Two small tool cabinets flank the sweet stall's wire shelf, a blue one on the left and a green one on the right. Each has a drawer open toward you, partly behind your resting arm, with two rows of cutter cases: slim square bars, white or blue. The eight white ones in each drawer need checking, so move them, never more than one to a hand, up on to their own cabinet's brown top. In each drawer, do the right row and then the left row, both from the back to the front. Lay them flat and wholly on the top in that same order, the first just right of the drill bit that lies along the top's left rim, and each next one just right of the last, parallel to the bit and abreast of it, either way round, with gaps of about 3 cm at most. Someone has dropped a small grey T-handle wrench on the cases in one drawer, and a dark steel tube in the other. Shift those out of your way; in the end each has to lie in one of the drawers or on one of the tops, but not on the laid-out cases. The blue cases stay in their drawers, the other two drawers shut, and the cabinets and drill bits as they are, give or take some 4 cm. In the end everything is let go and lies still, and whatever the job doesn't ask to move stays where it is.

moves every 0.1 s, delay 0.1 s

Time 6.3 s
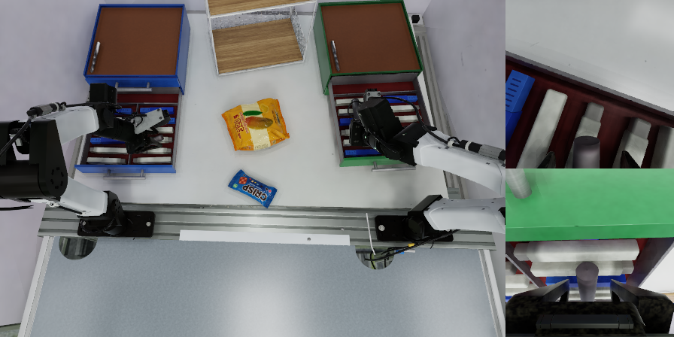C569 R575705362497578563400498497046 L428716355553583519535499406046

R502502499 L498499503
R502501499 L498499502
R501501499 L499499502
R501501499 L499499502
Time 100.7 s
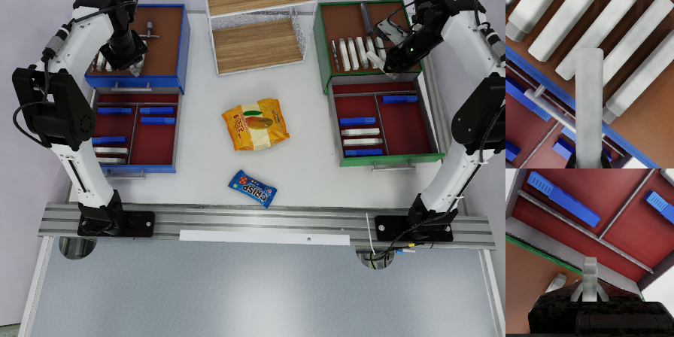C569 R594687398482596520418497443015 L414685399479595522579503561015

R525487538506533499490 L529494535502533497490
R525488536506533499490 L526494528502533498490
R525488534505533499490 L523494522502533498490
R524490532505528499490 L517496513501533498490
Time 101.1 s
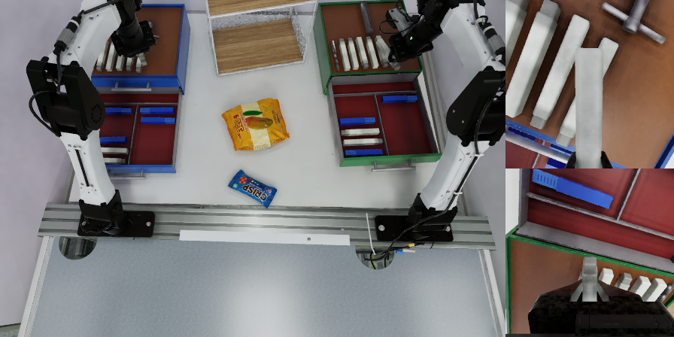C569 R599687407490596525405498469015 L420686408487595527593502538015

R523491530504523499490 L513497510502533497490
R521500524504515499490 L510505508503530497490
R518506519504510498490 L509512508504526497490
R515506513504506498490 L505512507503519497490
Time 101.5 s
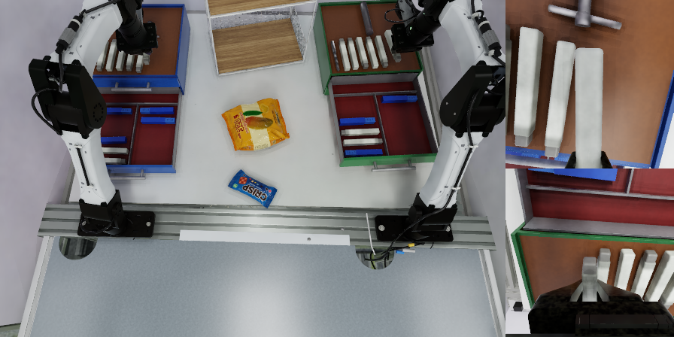C569 R603688414494596527401497488015 L423688409494596527599503512015

R510507512505504498490 L503508507504513497490
R507509511504503498490 L503502510506508496490
R507511510504502498490 L502505508506506496490
R506508511505502498490 L502506506505504496490
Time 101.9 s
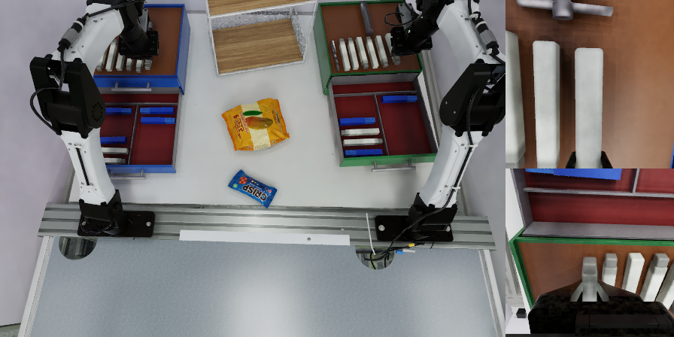C569 R604692414495596526400498490015 L422693409497596526600503501015

R505507511505501498490 L501503507505503496490
R505503510505501498490 L502497508506503496490
R504500511506501498490 L501497508506503496490
R503501510505501498490 L500499506505503497490
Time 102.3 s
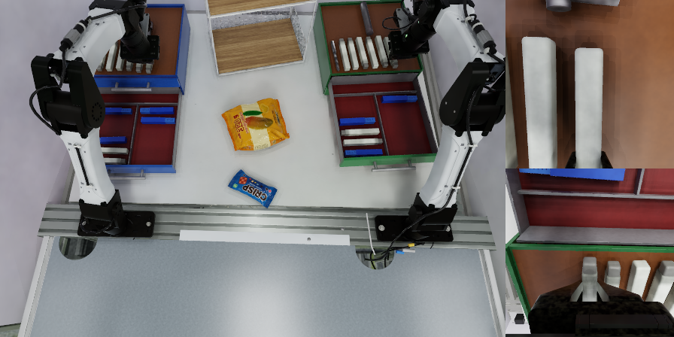C569 R604696415495596526400498491015 L422697410497596527600503501015

R502502509505501498490 L499500504504503497490
R503500507504501498490 L499499502503503497490
R504500506504501498490 L500498500502503497490
R504499503502501498490 L500498498502503497490
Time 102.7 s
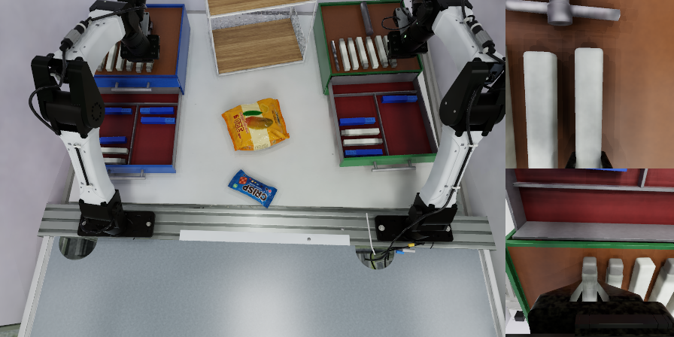C569 R604697416495596529400498491015 L422697411497595530600503500015

R504498502 L501498498501502497490
R504498501 L501498497501502497490
R504498501 L501497497500502497490
R503498501 L501497497500502497490
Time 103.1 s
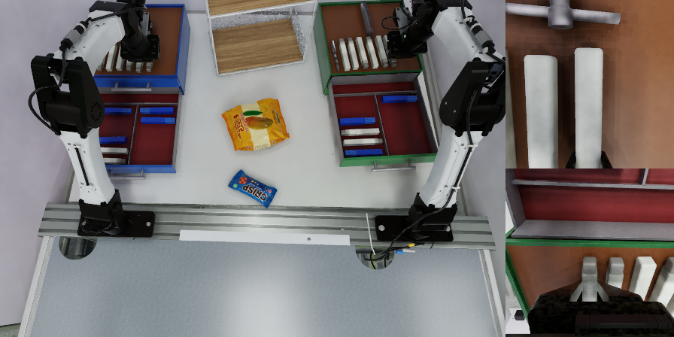C569 R604697417495595530400498491015 L422698412498595531600502500015

R503498501 L501497497
R503498501 L501497497
R503498501 L501497497
R503498501 L501497498
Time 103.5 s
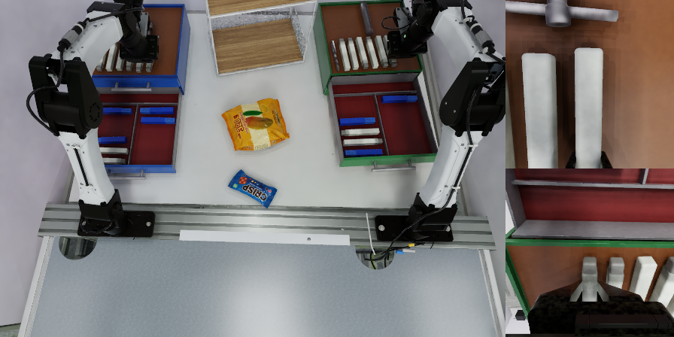C569 R604697417496595530400498492015 L422698411500595531600500499015

R502498501 L500498498
R501498501 L500498499
L501498499
L500498500
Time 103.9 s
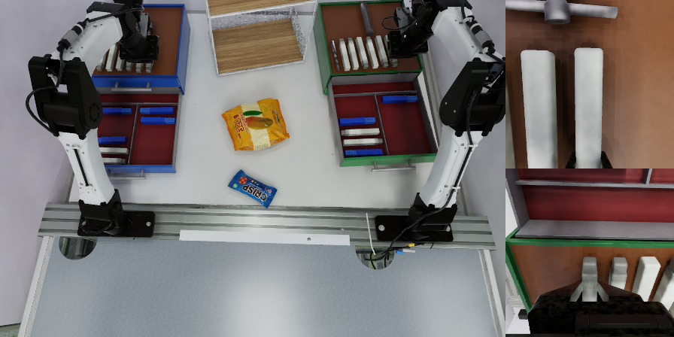C569 R605697417498595530400500492015 L422697411500595530600500498015

L500498500
L500498500
hold
L500498501
L500498501
L500498501
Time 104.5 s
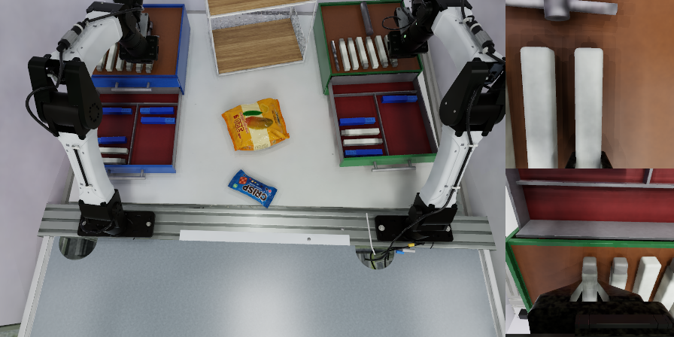C569 R605697417498595530400500492015 L422697411501595530600500498015

L500498501
R499498500501500501514 L500498502501500500514
R499498500501500501508 L500499502501500500507
R499491500501500501506 L500491502501500500506
R499483500 L500483503
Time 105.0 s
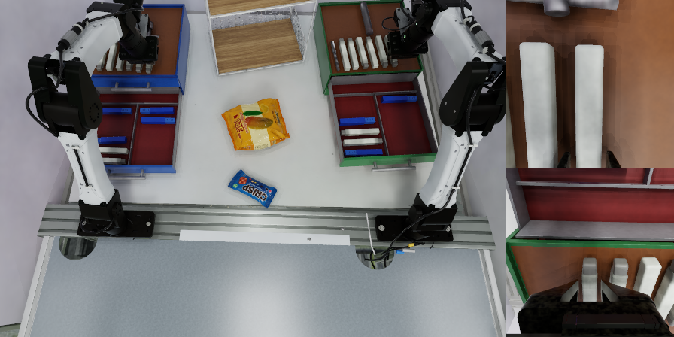C569 R605697417498595530400500492024 L422697410500596529600500498024

R498467500 L501467503
R498451501 L501453505503500500500
R497453498502494501500 L499458501503495500500
R496469491499489500500 L497470493501489500500
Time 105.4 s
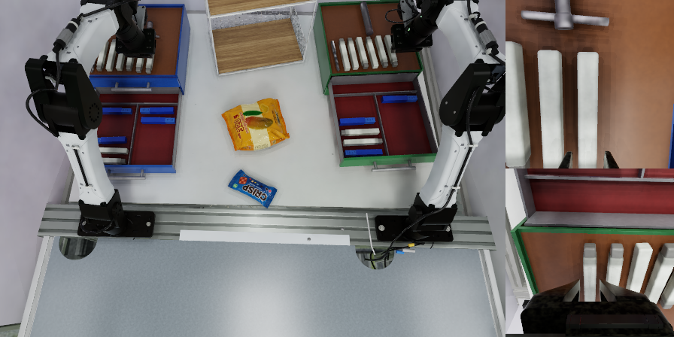C569 R605688418498594533400500492022 L422689411501595530600500498022

R493494476495481499500 L492489480499481499500
R489498469495475499500 L490497474499475499500
R484496464498471500500 L485500467500471500500
R480491462501468501500 L483500464501469500500
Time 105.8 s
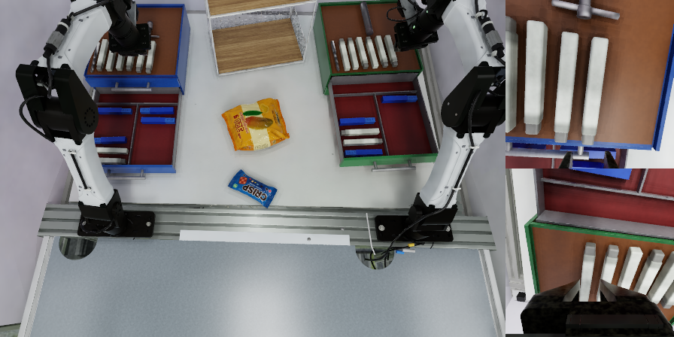C569 R604686413496596528402502479022 L420684404498596529599498512022

R478489463503467502500 L481500465503468500500
R477489465504467502500 L481500466504467500500
R476492466504467502500 L480501467504467501500
R474495465504466502500 L479502468504467501500
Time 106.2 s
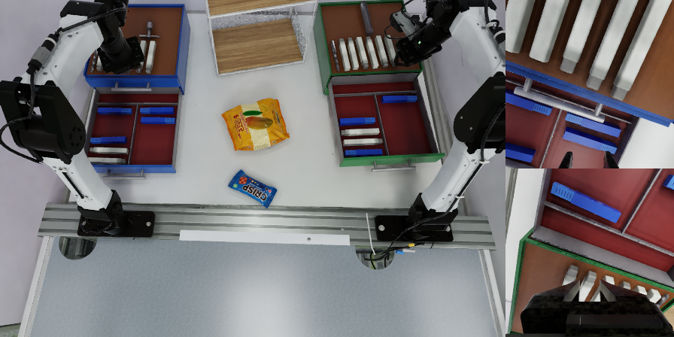C569 R601684400490596525411503454022 L416683390492596525592498539022

R472496464503466503500 L478503467504467502500
R472496464503465503500 L477504466504466502500
R473496463503466503500 L476507464503466502500
R473497461502466503500 L475510463503466502500
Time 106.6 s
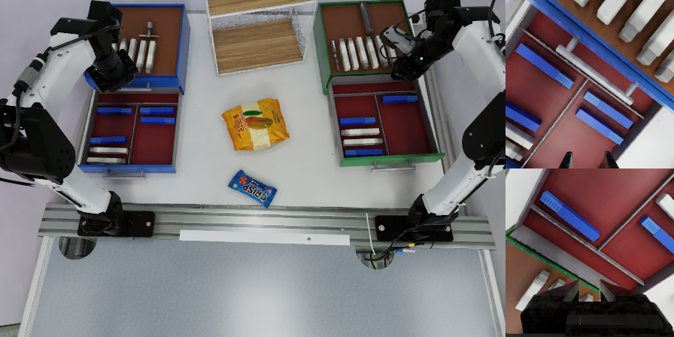C569 R596684388484596522427504431022 L412682378485596524578496563022

R474499462502467503500 L476519464502467502500
R475501464502468503500 L477527466501469502500
R478503470501474504500 L481526475501474503500
R479509472500476504500 L482530480502476503500
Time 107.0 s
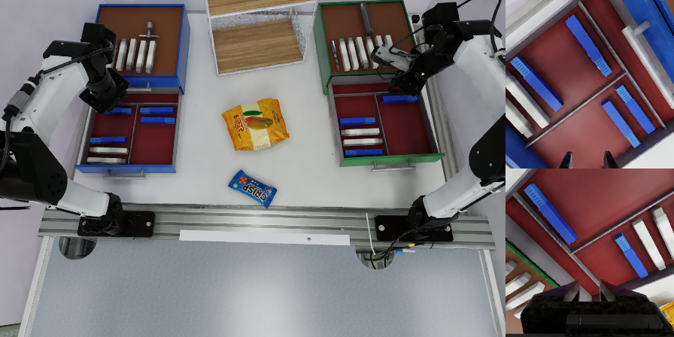C569 R591684378479596519449506414022 L407686365480596519557496582022

R480514473500477504500 L483532483503478503500
R480518472500477504500 L482535481503478503500
R479523472500476504500 L482537480503477504500
R480524476501476504500 L483535483504477504500
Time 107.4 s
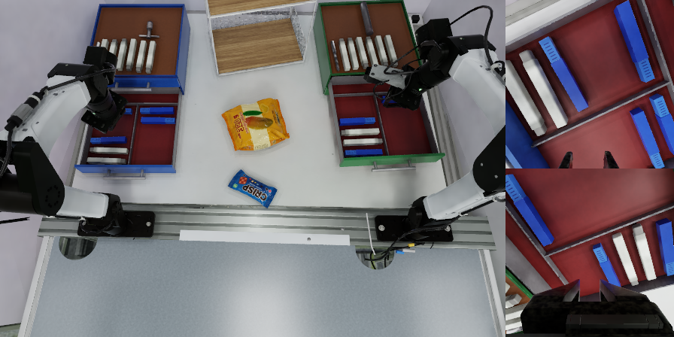C569 R589688370477596514463505407022 L404695357477596514543497590022

R480525479501478505500 L484533486504479504500
R483520485501482505500 L486525492504483504500
R484516489502483505500 L488521496504484504500
R485513492502484505500 L489519498504485504500
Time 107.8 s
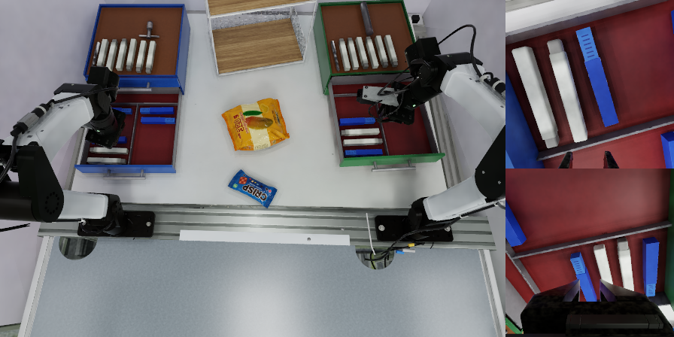C569 R586697363475596509482504402022 L401705350475596510525496597022

R486512492502484505500 L489519497503485504500
R486511491501486505500 L489518496501486504500
R487509492500487505500 L490515497501488504500
R487508492499489505500 L491515497500490504500
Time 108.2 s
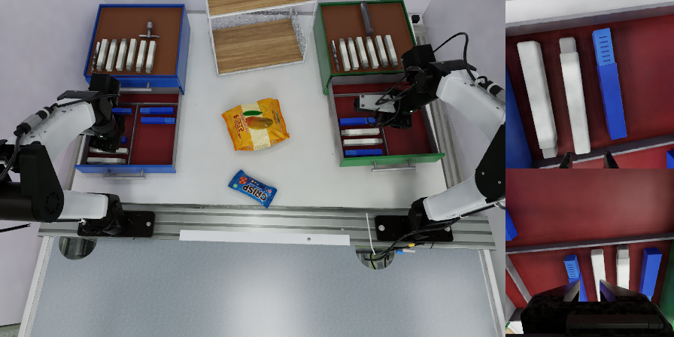C569 R585700361474596508491506401022 L400708349474596510515494599022

R488505493499491505500 L491514496499492505500
R489508492498491505500 L491515496498492505500
R489509492498491505500 L491516496498492505500
R489510492497491505500 L492517496497492504500
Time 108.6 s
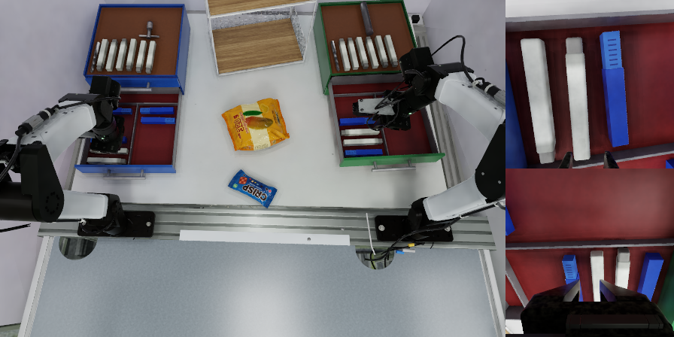C569 R585702361473596508498508400022 L399710349474596510508492599022

R489508493497493505500 L492515496497494504500
R490507493497494504500 L492512497497496504500
R490507493496495504500 L493510497497497504500
R490506492495496504500 L493510496497497505500
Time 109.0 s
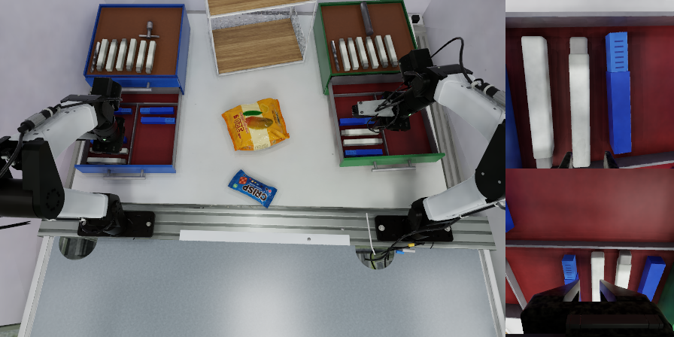C569 R584703361472596508502509400022 L399712349473596510504491600022

R490506492495496504500 L493510496497497505500
R490506492495497504500 L493510496497497505500
R492505493496497504500 L494508496497498504500
R494504494496498503500 L496504498498499503500
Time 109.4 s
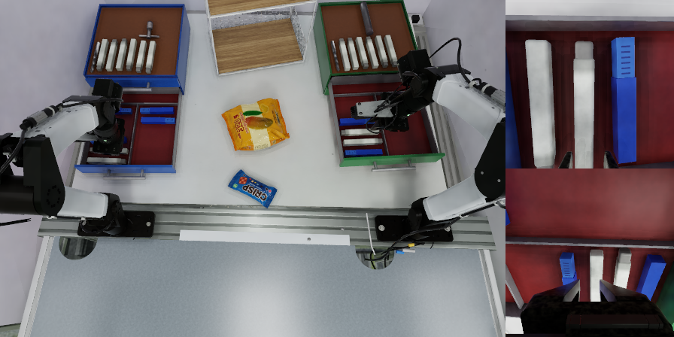C569 R583703360471595507504509400022 L398713348471595508502492600022

R497502495498499502500 L498501500
R499501497
R500500497
hold
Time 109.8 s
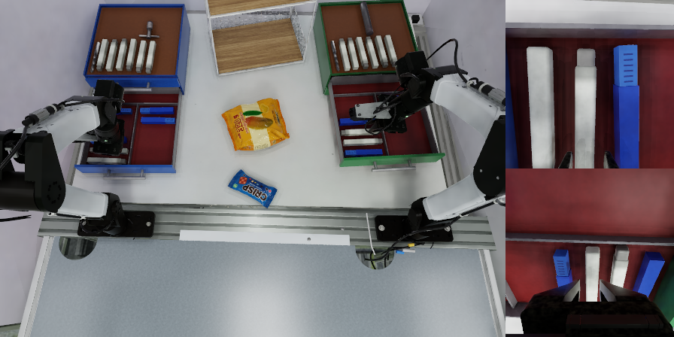C569 R582704359468595504505506400022 L397714348469595507501493600022

hold
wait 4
R501502501499500499505 L501503500499500499505
R501505502499500499505 L501506501498500499505
R501508502498500499500 L501508501497501499500
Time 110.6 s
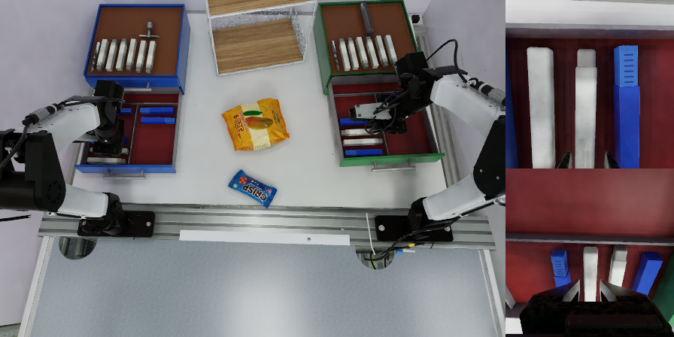C569 R582704359468595503505505400023 L397714348468595507501493600023

R501511502497500499500 L501509502497501499500
R501511501496500499500 L501507503
R501511502497500499500 L502507503499501499500
R501510502497500499500 L502507503499501499500
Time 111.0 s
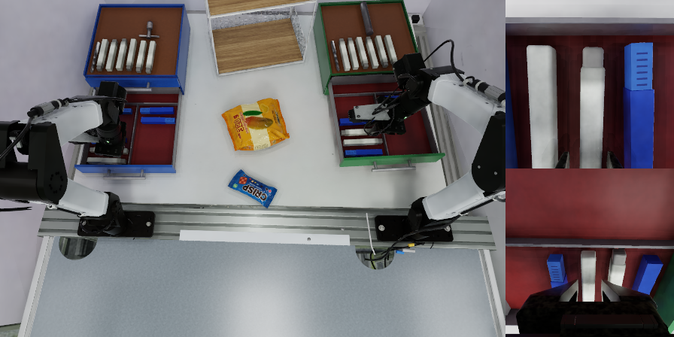C569 R582707358469595500505502400027 L397717347468595502501498600026

R501510502 L502508502498501499500
R501508503 L502506502
R500506503 L502503502
R500504504 L502500503
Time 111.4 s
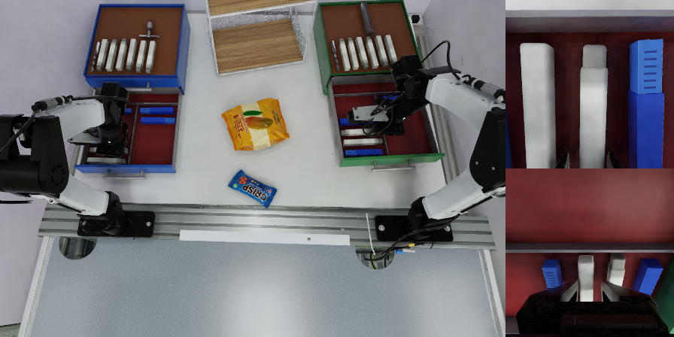C569 R582708358469595498505500400027 L397720347468595500501501600026

R500504504 L502499503
R500504504 L501499502
R500504504 L501499502
R501504503 L501499502
R501502503 L502499502
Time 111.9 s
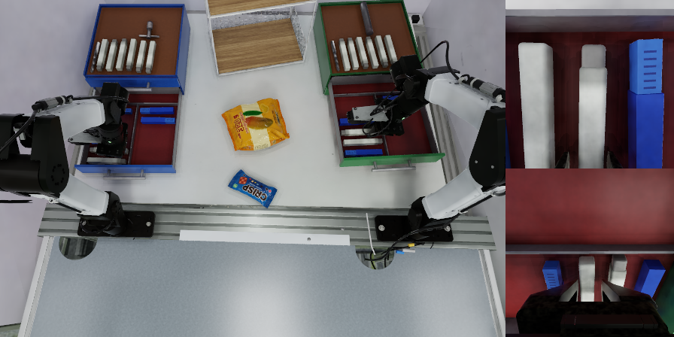C569 R582709358469595498505499400027 L397720347468595500501500600026

R501500502 L502499502
L502499501
L501499501
hold
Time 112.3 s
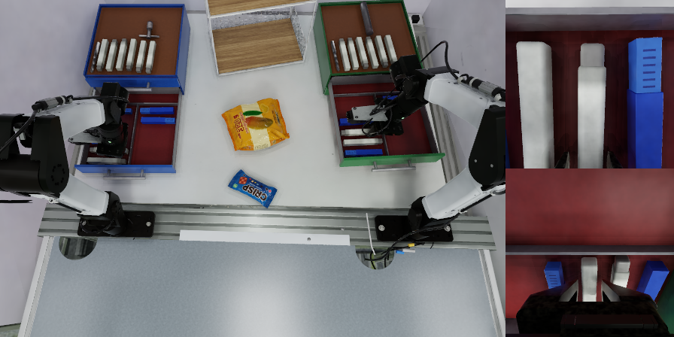C569 R582709358469595498505500400027 L397720347469595500502500600026

hold
hold
hold
R501500500499500499480 L500499501501500500480
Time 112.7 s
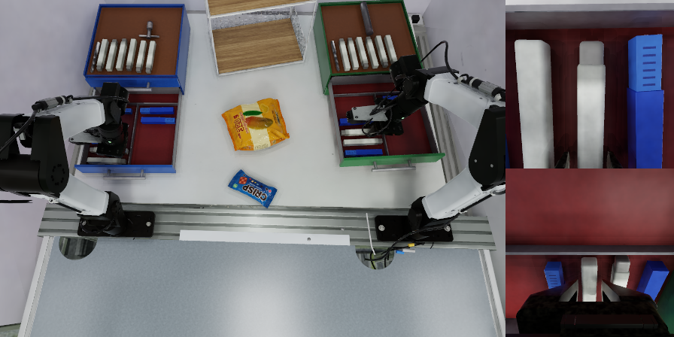C569 R582709358469595498505500400027 L397720347469595500502501600026

R501500500499500499480 L500499501501500500480
R501492500499500499488 L500491501501500500487
R501485500500500499493 L500484500500500500493
R501467503500502499493 L500467500500501500493
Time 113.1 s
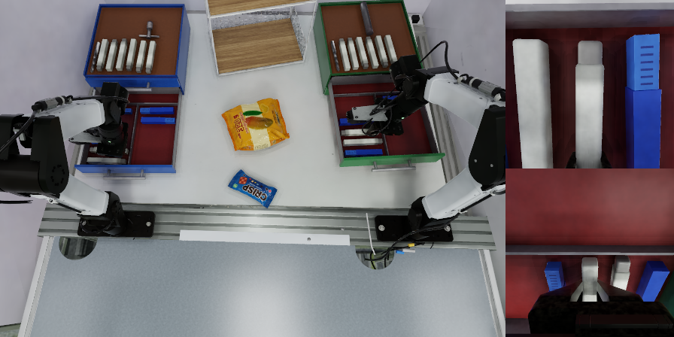C569 R582709359469595498506500400015 L397720348469595501502500600015

R501450506501504500493 L500453500499503501493
R506437515502512500490 L500443499498511501490
R511431519501520500490 L500440496496518501490
R517443522500524500490 L503447497494522502490
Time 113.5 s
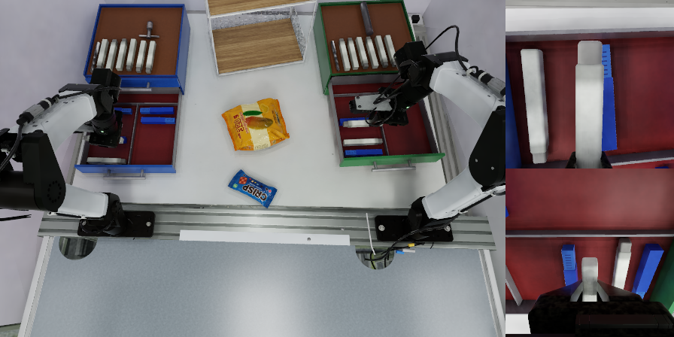C569 R582698362470595500503501400015 L398705352470595508507494600015

R521456525498526500490 L507454501493524502490
R521471524497525500490 L509463505492522502490
R521484527496524500490 L513471514493522501490
R521492531497524500490 L516477523493522501490
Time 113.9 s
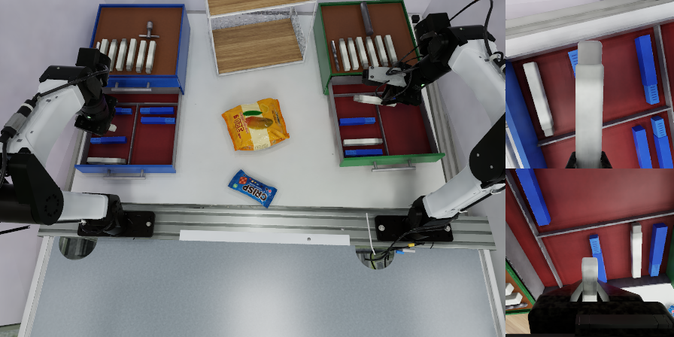C569 R586686370470595507483502401015 L399690355471595514527494596015

R522494534498524501490 L518484528493521501490
R522493538500524501490 L520493533494521501490
R522492540500524501490 L521498536496521501490
R521491539501524500490 L520501536497520501490
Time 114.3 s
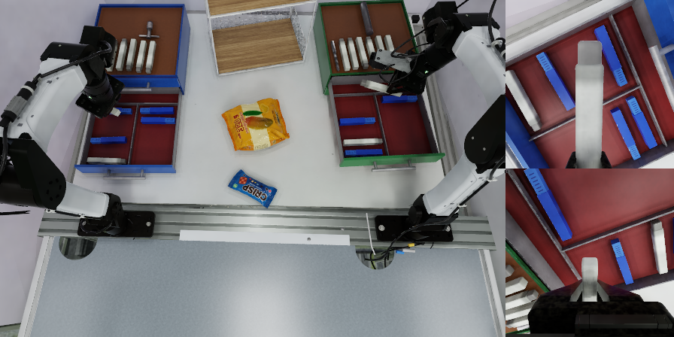C569 R592686380472595509465499406015 L405684364473595517546497589015

R522491540501524500490 L521502540497520501490
R523492539501525500490 L522502543498520501490
R523491538501524500490 L522502544500520501490
R525492538501524500490 L523502545500521500490
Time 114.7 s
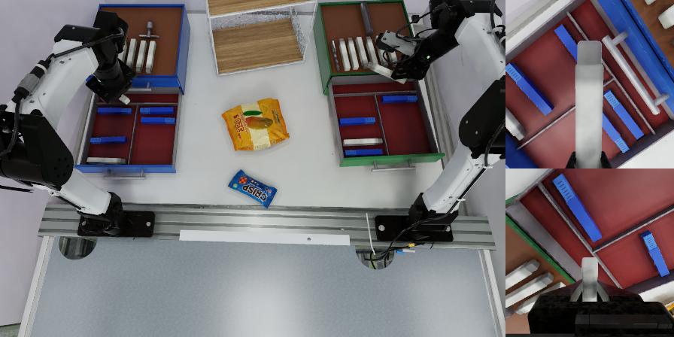C569 R597686392474596515448499415015 L411683374476595519562500579015

R525492538501525500490 L524502545500521500490
R525492537501524501490 L524501546501521500490
R525492536501525501490 L525503547501521500490
R525492534501525501490 L526503546500521500490
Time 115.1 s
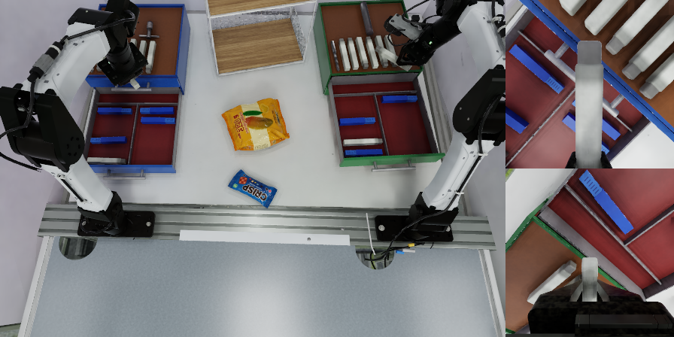C569 R603686404478595519433499426015 L417683386480595523576500565015

R524492532501524500490 L526503545500521500490
R522491527501525500490 L526503545500522500490
R520492523500527500490 L526505541499524501490
R517492516500525500490 L522505534499521501490
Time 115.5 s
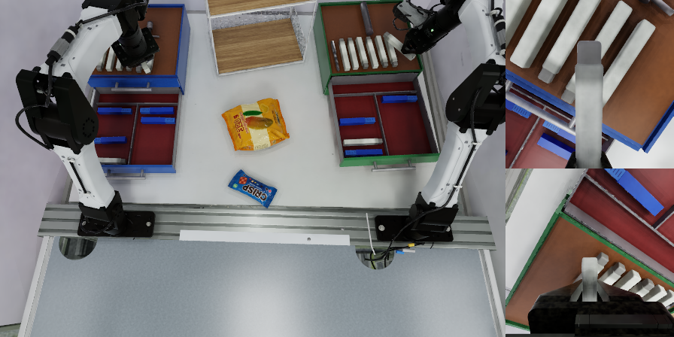C569 R608686413482595524420499440015 L424683400485595528587499549015

R515491511501527500490 L520506528498523501490
R513491507502529500490 L518506523498525501490
R510492505502532500490 L513507517498528501490
R507494505503534500490 L510509512499530501490
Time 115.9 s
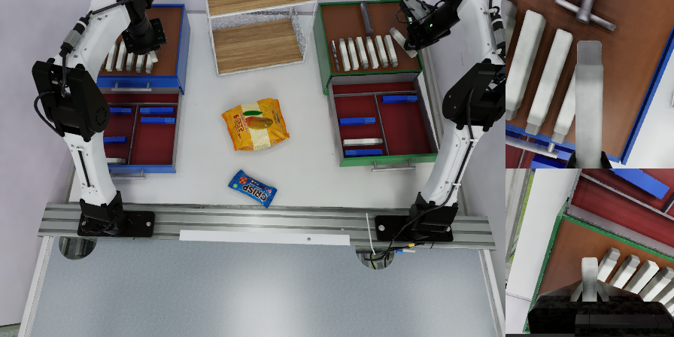C569 R611687416487596524409498459015 L429683409491595531595499530015

R506498505505531500490 L506518507499528500490
R504499507507527499490 L504524507500524500490
R502490508509519499490 L501523506500517499490
R501485512511513499490 L499518508502510499490
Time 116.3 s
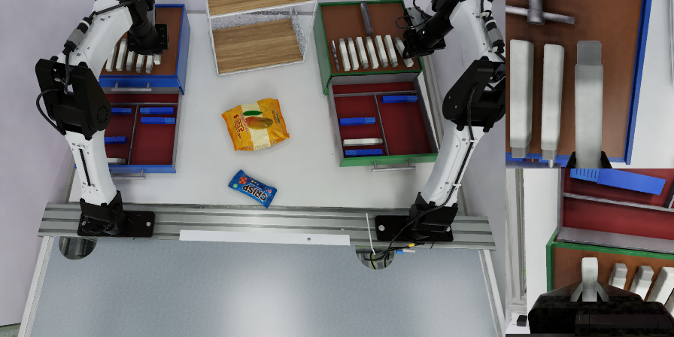C569 R613695414493598520402497483015 L431688409498596528600501505015

R500486512511509499490 L500513510504505498490
R499489509510506499490 L499514509504502498490
R499490508509505499490 L498513508503501499490
R498493507507504499490 L498509508504500499490
